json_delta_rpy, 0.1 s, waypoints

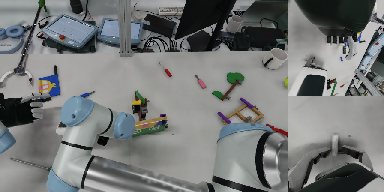R 457 216 16, -5 -11 -99, 41 90 -12, 26, tips 24 109 203, 29 148 205, 11 102 144, -14 105 142, -31 108 141. L 613 331 124, 43 -90 -4, 17 13 -98, 24, tips -29 101 209, -31 139 211, -15 98 148, 10 103 143, 26 109 141. Camera 189 -13 804, 52 -6 -85, -5 -100 4

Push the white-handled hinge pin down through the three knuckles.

{"right": {"position": {"x": -1.2, "y": -1.6, "z": -2.3}, "rotation": {"roll": -0.1, "pitch": 0.2, "yaw": 0.0}, "grip": 0.34, "thumb": {"thumb_x": -0.6, "thumb_y": 0.9, "thumb_z": -0.6}, "index": {"index_x": -0.1, "index_y": -0.9, "index_z": -0.3}}, "left": {"position": {"x": 0.0, "y": -0.5, "z": -0.1}, "rotation": {"roll": -0.1, "pitch": 0.1, "yaw": -0.2}, "grip": 0.32, "thumb": {"thumb_x": 0.4, "thumb_y": 1.4, "thumb_z": -0.8}, "index": {"index_x": 0.1, "index_y": -0.9, "index_z": -0.3}, "ring": {"ring_x": -0.1, "ring_y": 0.0, "ring_z": -0.2}, "little": {"little_x": 0.0, "little_y": 0.0, "little_z": -0.1}}}
